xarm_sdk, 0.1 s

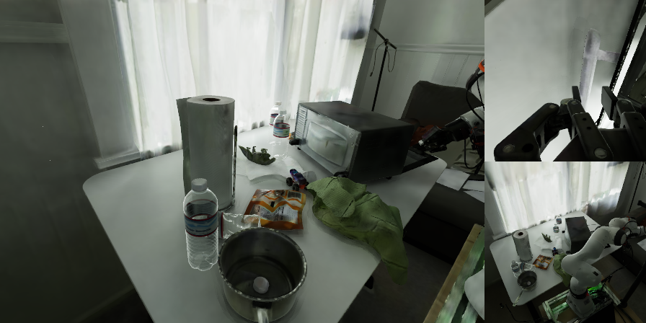R 333 -608 56, 61 45 -66, 25 68 69, 30. Camera 105 493 419, 69 -57 -45, -63 -78 3
arm.set_servo_cartesian([333.3, -608.3, 55.8, 133.6, 17.7, 142.5])
arm.set_gripper_position(292)

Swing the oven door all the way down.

arm.set_servo_cartesian([339.9, -593.5, 46.2, 131.5, 14.9, 142.9])
arm.set_gripper_position(296)
